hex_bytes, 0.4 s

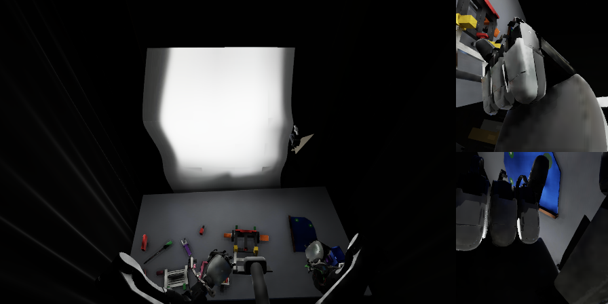R 453 1121 378, 41 91 9, 22 0 -98, 54, tips 29 115 76, 32 35 83, 25 75 10, 40 75 -2, 55 74 -17. L -63 1033 337, 23 94 25, 78 -33 54, 65, tips 31 -120 72, 33 -29 76, 16 -73 11, 31 -72 -4, 44 -72 -18. Camera 1193, -1 71 71, 100 2 0

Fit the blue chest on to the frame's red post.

8008008008008008007788008008008008008008008008008008008008008008006737739168D97D2B473FD800800800800800800800800800800800800800800800
